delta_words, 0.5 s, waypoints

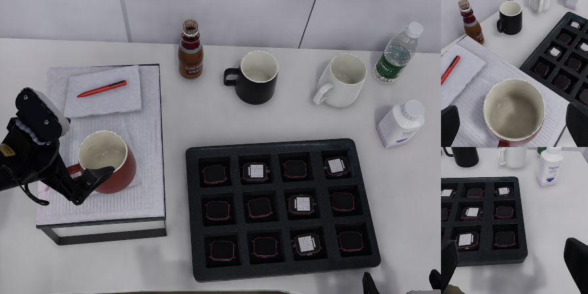R 325 743 114, -2 52 85, 100 -1 3, 100. L -168 652 288, 52 69 50, 69 0 -72, 100. Camera 933, 5 91 41, 100 -6 0

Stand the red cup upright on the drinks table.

L right 16 down 62 away 15 ccw 1 tipright 1
